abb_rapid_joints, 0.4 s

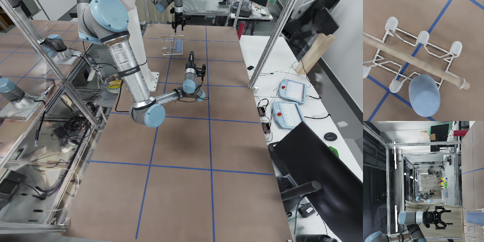R joints 43 -63 81 38 116 121, 430 -127 368, 2 100 7, 0 7 -100, 38. L joints -46 -73 -140 -93 -120 -177, 296 469 253, 0 1 -100, 84 54 1, 74. Camera 419 -1139 1000, -3 58 -82, 100 6 0
T_ROB_R: MoveAbsJ [43.1,-62.8,80.5,37.9,115.7,121.2], vmax, fine, tool0;
T_ROB_R: g_MoveTo 38.3;
T_ROB_L: MoveAbsJ [-46.1,-73.1,-140.0,-93.1,-120.1,-177.0], vmax, fine, tool0;
T_ROB_L: g_MoveTo 74.1;

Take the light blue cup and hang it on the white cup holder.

Stop;
